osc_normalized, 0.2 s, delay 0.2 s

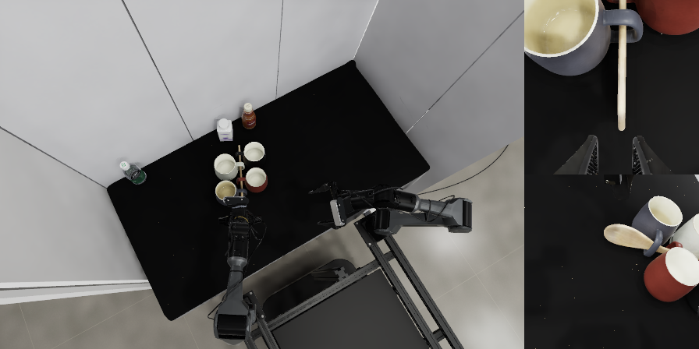R 157 -84 264, 40 71 -58, 91 -25 32, 99. L 288 138 142, 36 -17 -92, -47 -88 -2, 19. Camera 63 186 1414, 24 -15 -96, -52 -85 0

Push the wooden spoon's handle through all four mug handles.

[0.000, 0.000, 0.000, 0.000, 0.000, 0.000, -1.00, 0.002, 0.000, 0.002, 0.000, 0.000, 0.000, 0.60]
